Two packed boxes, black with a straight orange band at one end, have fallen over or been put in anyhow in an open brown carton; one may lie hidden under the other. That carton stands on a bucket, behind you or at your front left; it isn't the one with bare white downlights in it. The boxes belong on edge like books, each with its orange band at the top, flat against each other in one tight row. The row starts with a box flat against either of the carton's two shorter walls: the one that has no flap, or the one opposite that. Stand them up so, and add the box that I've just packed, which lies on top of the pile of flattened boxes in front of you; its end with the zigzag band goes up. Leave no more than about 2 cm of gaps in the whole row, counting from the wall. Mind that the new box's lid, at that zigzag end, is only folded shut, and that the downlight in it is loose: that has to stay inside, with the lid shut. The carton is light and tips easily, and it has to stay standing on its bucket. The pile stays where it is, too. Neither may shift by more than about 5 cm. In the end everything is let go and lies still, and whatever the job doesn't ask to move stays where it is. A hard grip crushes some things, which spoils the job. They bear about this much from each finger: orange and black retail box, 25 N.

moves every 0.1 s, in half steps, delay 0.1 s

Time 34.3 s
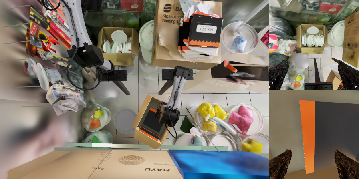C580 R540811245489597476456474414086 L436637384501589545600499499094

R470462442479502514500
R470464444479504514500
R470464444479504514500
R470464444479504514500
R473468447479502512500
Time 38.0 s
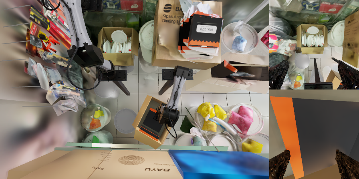C580 R537813239484594471456467417088 L436637384501589545600499499094

R480522451485496508500
R480522451485496508500
R480522451485496508500
R480522451483496507500
R480522451483496507500
R481520450483496507500
R480522451485496508500
R480522451485496508500
R480522451483496507500
R480520451483496507500
R480520451483496507500
R480520451483496507500
R500500500500500500500
hold
R500500500
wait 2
R499498502
R499494504
R501484504503500499500
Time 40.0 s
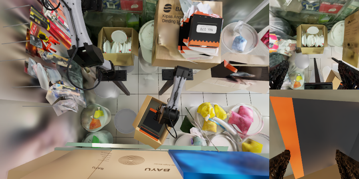C580 R537813239484594471456467417088 L436637384501589545600499499094

R502478507503498497500
R506472513506498496500
R510470516506498496500
R510476516508498496500
R510482516508498496500
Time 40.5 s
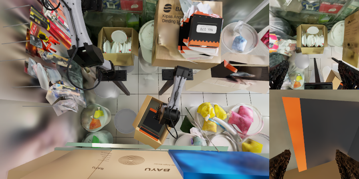C580 R537808242484595474456469416088 L436637384501589545600499499094

R509490511506498496500
R508492509504498495500
R507496504
R506496502
R505496497
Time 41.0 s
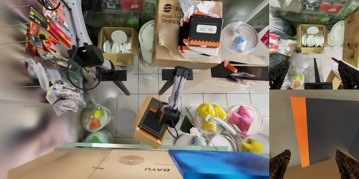C580 R538807243485596475456471415088 L436637384501589545600499499094

R505496497
R505496497
R506496500
R506498502
R507500504
R505502504
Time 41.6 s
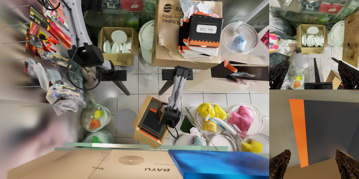C580 R538807243486596475456471415088 L436637384501589545600499499094

R503502503
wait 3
R500504500
R500508500
R498516499
R498526499
R499540502499500502500
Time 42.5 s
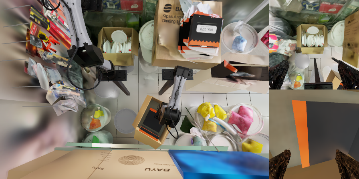C580 R538807242487596475456472415088 L436637384501589545600499499094

R501552504
R500556513499500504500
R496552511496500505500
R491540501493500508500
R486530491489500509500
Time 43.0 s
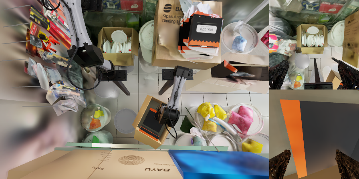C580 R538814240486595473456469416088 L436637384501589545600499499094

R481520481488500511500
R478516478488500511500
R477512474488500511500
R474508464486500512500
R474506464486502512500
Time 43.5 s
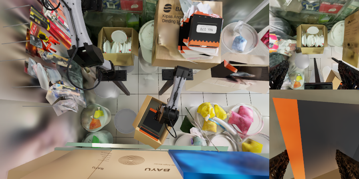C580 R538816239486595471457468415088 L436637384501589545600499499094

R472504464486502512500
R474502464486504512500
R473502466484504512500
R473502466484504512500
R473500466484504512500
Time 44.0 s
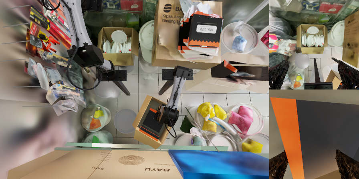C580 R537816238486595471458468415088 L436637384501589545600499499094

R473500466484504512500
R475496467484502510500
R477492467484502510500
R478488470487502508500
R485490476489502507500
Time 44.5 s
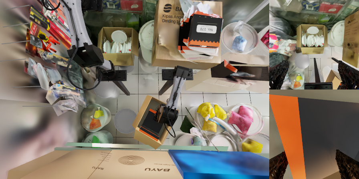C580 R535817235484593467458463417088 L436637384501589545600499499094

R492494491494500504500
R494494492
R494494494
R494494494
R494494494
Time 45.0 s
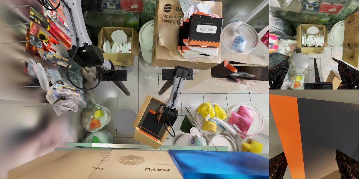C580 R535817235483592466458462418088 L436637384501589545600499499094

R496494494
R496494494
R496494494
R496496494
R497496495
R497496495
R498496493
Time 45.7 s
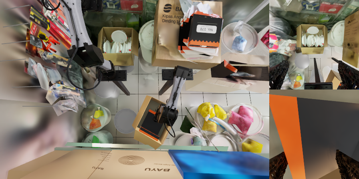C580 R535817235482592465459461418089 L436637384501589545600499499094

R498496493
R499498496
R499498496
R499498496
R499498496
R499498496
R499498496
R501496498503500499500
R501496503505500497500
R501490504508500496500
R501484509513500494500
R502474513518500491500
R503468516523500488500
R508462521528500486500
R510460526533498483500
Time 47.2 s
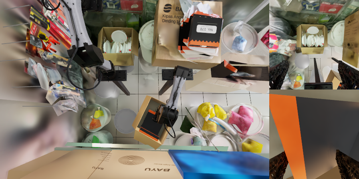C580 R534812235483594470457465417089 L436637384501589545600499499094

R516456528536498480500
R517454533538498479500
R517450531539498477493
R520448530540498475493
R517446525538498474489
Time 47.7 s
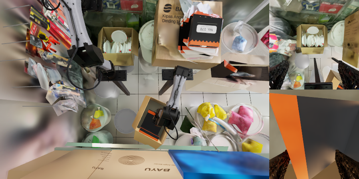C580 R532803234487598483456479413083 L436637384501589545600499499094

R518444516536498474492
R512444502531498476488
R508442490526500477491
R500442473518500483485
R493440458509500486489
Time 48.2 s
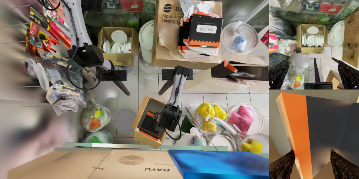C580 R530792231493600496454493411061 L436637384501589545600499499094

R486442441497498491484
R482444427489498496489
R479446415479498500485
R476446400470498503489
R470448391465498505485
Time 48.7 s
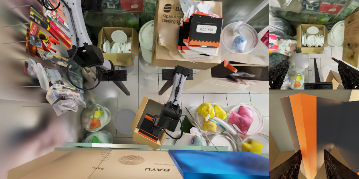C580 R527786227493600497455494411037 L436637384501589545600499499094

R467450382461498509490
R465452381460498508489
R464452379459500510493
R468444386462500507493
R470438398467500506500
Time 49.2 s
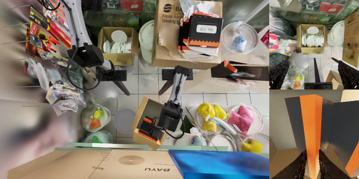C580 R524782221491599492455489411024 L436637384501589545600499499094

R486428432479500501500
R520432509506500489500
R549448569528498480500
R564464601538498473500
R564486601540496473500
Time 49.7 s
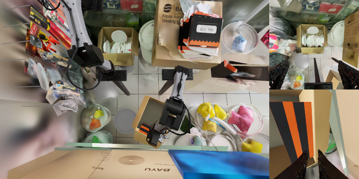C580 R516762202480593468457463418022 L436637384501589545600499499094

R562502594538496474500
R560520587535496476500
R560530587536498474500
R560536587536498474500
R561534585535496476500
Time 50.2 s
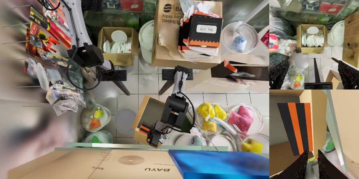C580 R516758203481593469457464417022 L436637384501589545600499499094

R559534584535496476500
R559534584535496476500
R552530578533498477500
R546524565528498480500
R537518554523498482500
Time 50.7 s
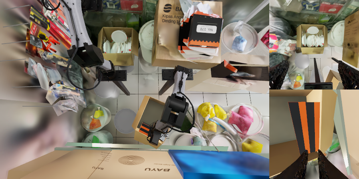C580 R519760209485596476456471415022 L436637384501589545600499499094

R530512543519500485500
R522508535516500488500
R516506528513500492500
R510506520510502495500
R506504513507502498500
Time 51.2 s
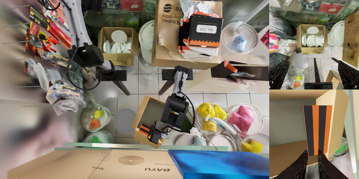C580 R523761214491598483455481413022 L436637384501589545600499499094

R503502505
hold
hold
R497500495
R497500495
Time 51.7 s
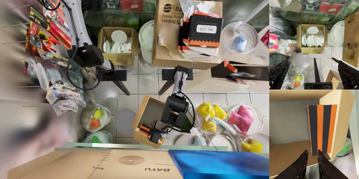C580 R523762215491598484454482413022 L436637384501589545600499499094

R497500495
R497500495
R497500495
R497500495
R496500494
R496500494
R497500497
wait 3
R491494514503504499500
R482486528508508496500
R456458551509518492500
R433430569512528489500
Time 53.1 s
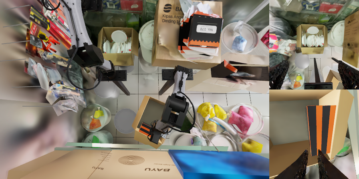C580 R523760216492599485453483413022 L436637384501589545600499499094

R401398592510542489495
R393386608509548486495
R408386628508550482500
R422392637507548479500
R442396645506548477500
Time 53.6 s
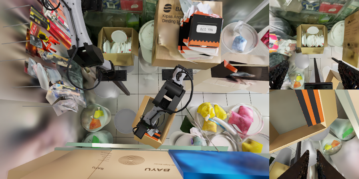C580 R497736230488598487429482432017 L436637384501589545600499499094

R456398650504548476500
R475400656502548475494
R486400659500550475494
R506402664500550475495
R520404664498550474500
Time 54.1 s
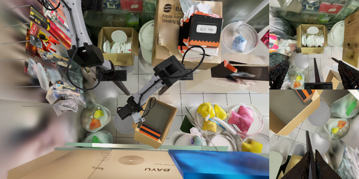C580 R482711257487598488409483461010 L436637384501589545600499499094

R544410663496552473500
R559412662493554475500
R581416657492556474500 L501498504502502501500
R596418651490556474500 L499494510506502502500
R609426638487558477500 L505488537516512503500
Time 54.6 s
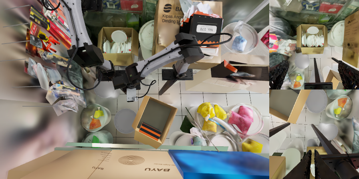C580 R484689289485598490401485498009 L436637384501589545600499499094

R616432628483560480500 L511482564525520506500
R606446627480568485492 L534482610541542511500
R587456627477576488492 L557486647550558514500
R564478641475586492500 L587498671556576516494
R547490648472592495500 L605500681561586520494
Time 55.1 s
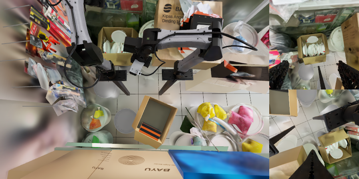C580 R497674320479597491414486548000 L442637400509580559597507477091

R549492653473596500500 L625502671567590522493
R551488653473596504500 L638502656570592523500
R568490646473594506500 L654504634575592522495
R583496640472594508500 L662504618579594522500
R604496626471592512500 L672508592584594521494
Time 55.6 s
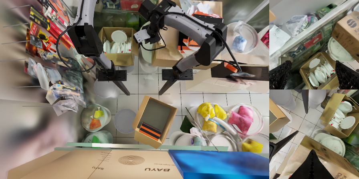C580 R510671356473596500466491594000 L467645426537562569569531435082

R613494617474592515500 L681508571588592520500
R629494601475590517500 L686512542592590520494
R638494587477590520500 L687512521596590516500
R648496567481588521500 L681516492599588513495
R655496555482588524500 L676518471602586510500
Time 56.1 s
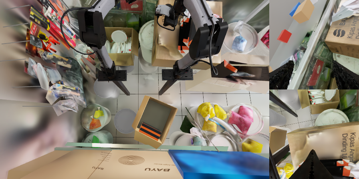C580 R543669382470595513538499592000 L505656433572536559519572433073

R659496535486586525500 L667522439603582506494
R663494523489586528500 L661522418606580503500
R664496501491584529500 L647526392608578497494
R664494486495582530500 L634526378609576493500
R662494467497582528500 L615536359604572490495
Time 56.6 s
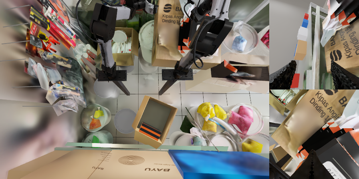C580 R582668386475592529585507552000 L535668415595513529493597478064

R660494453501580528500 L600542347601568487500
R655500443505574525500 L587554349584560487495
R654504441508570521500 L580564358569552489500
R639524453510554516500 L583562388544536493500
R630540469511540512500 L589562415523526499500
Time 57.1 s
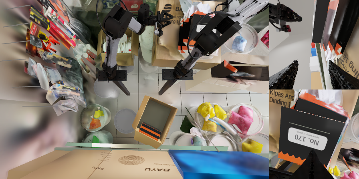C580 R614668374486591539599512508000 L552679391600504500496598517059

R606558492511520510500 L589546447510514503500
R590564508510510508500 L592526477504504501500
R558552515510502508500 L571508496503500499500
R536538512508500507500 L552508500500498500500
R520518509509498505500 L526516504
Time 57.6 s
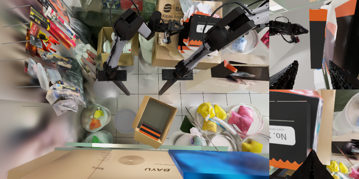C580 R628679372485591540598518496000 L568682381599503490500597523059

R514508509509498505500 L515522505496496505500
R512504508510498503500 L509522505494498504500
R510506508509498505500 L509522505496498505500
R508508507509498505500 L510522503
R508508507509498505500 L508522502
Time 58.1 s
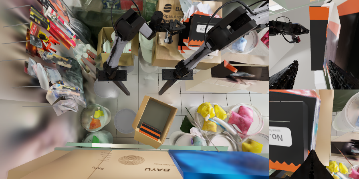C580 R629679372485590540598517496000 L568683382599503490499597523059

R505508504509498505500 L506518502
R503502505506498502500 L504512499
R501500504 L504502501
hold
hold
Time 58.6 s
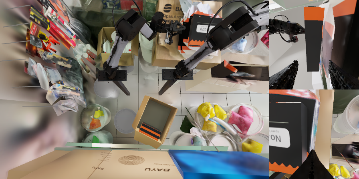C580 R630680373484589543598519498000 L569685382599505491497598522059

hold
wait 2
R508506507501500496507 L504504499497500501500
R517512512504502493500 L509508499497502503500
R517528518504502493500 L520508498497504503500
R510542520504502493500 L530506497497506503500
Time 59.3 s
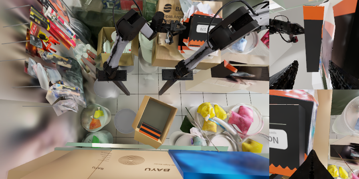C580 R632680374487588545599515498000 L571686382599505490497598521059

R488556517500502500500 L536500499497508501500
R472562516498504506500 L537498497498508499500
R455546515498504508500 L528496499
R446532512495504509500 L520496498501504498500
R441514506496504507500 L509496497
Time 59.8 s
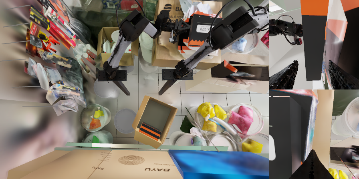C580 R628690376485588545598518498000 L578685383599505487498597522059

R440498504497506503500 L504496499
R441486500
R445480501
R448486500498504499500
R451492497497502501500
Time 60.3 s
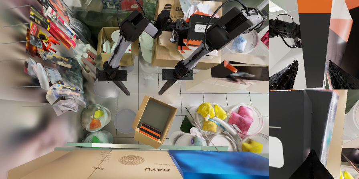C580 R619690378484588545598518498000 L578684383599504487499597523059

R462494494 L499500497498502499495
R469494492 L499500497498502499495
R475494494 L499500497498502499494
R477494494 L499498497500502500494
R477494493 L499498497500502500494
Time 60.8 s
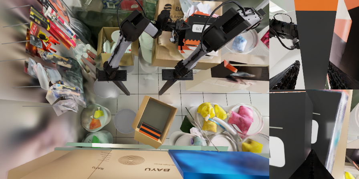C580 R617690378484588545598519498000 L578685383599504487499597522050

R477494493 L499498497500502500494
R481494494 L499498497500502500494
R491498495 L499498497500500500495
R496502494
R497504495 L500496500
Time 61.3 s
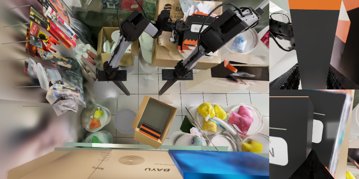C580 R615689378485588545598518497000 L578685383599505487498598522042

R497504495 L500496500
R497504495 L500496500
R497504495 L500496500501500498495
R497504495 L500496500501500498495
R497502497 L500496500
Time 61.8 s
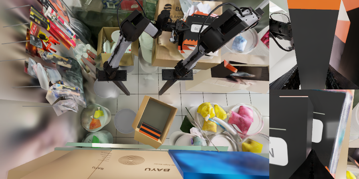C580 R615689378485588544598518497000 L578685383599505487498598522039

R497502497 L500496500
R497502497 L500496500
R497502497 L500496500
R497502497 L500496500501500498495
L500496500501500498495
L500496500501500498495
L500496500501500498507
L500496500
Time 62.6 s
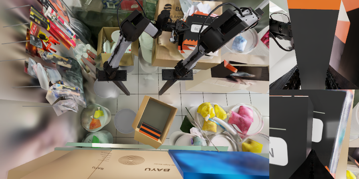C580 R615689377485588544598518497000 L578685383599505487498598522038

L500496500
L500496500
L500496500
hold
L500496500
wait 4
L500496500
L500496500
hold
L500496500
hold
L500496500
hold
hold
hold
R492496491496496505500
R485492481492494510500 L500498500
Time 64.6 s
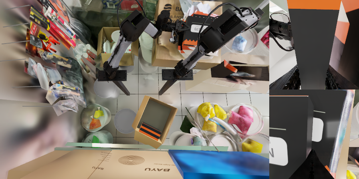C580 R615689377485589544598519497000 L578685382599505487498598521038

R473464466486486510514 L498494499497500501500
R460438453482480511506 L496488501
R437396448482466505500 L483476501485500506500
R414364441481456500500 L470468503474498510500
R411330444487450487512 L446456504450496517500
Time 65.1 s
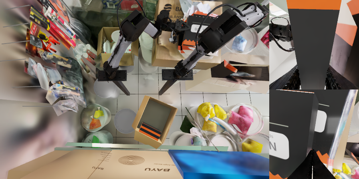C580 R612679370482593533598517505002 L576680380598500482504598521039

R409316451490444480512 L427450504434498521500
R419330478494444467515 L411464509414502527500
R454354500496448446509 L397468519405504528500
R445396522498448434517 L389466538401508527500
R431422538498448428513 L388464546401510527500
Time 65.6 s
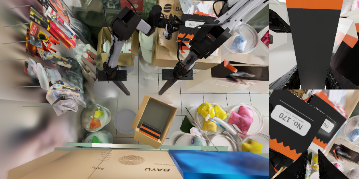C580 R597648370496595530591491542028 L561673384599502483495598478039

R399440547510446423520 L393470551402512525500
R394446562526448420514 L395476552402514525500
R381448556547450427522 L406476551414512520500
R375438560565450437516 L418472551427510516500
R383440557571456456518 L442476542448508512500
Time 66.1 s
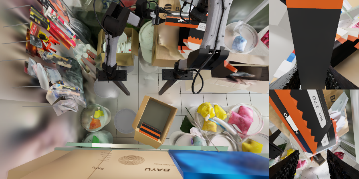C580 R559644371513590541536457583065 L541668398598500481487574434039

R389442556574460474511 L458486531461506510500
R426462560561478488509 L476498515472504508500
R450476562547488496500 L486508510480502508500
R483480560535502501500 L491510510485502508500
R498482552527508502500 L492510510487500506500
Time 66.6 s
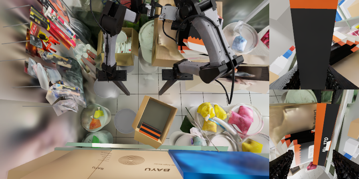C580 R547648371511583555512444582076 L538665400598500479485568428039

R499470548526508504500 L492510510487500506500
R499462548528508505500 L492510510487500506500
R497458547530508505500 L492510510487500506500
R497458547530508505500 L492510510487500506500
R497458547530508505500 L492510510487500506500
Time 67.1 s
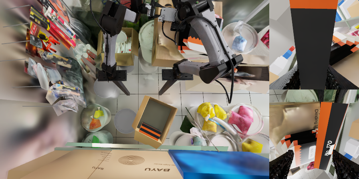C580 R547649371511583554512445582076 L538665400598500479485568428039

R499456548530508505500 L493512508487498506500
R497460543525506506500 L496514505490500505500
R495464536523504506500 L500512500492500504500
R495470530519504506500 L501508498
R494474523515502505500 L501506498
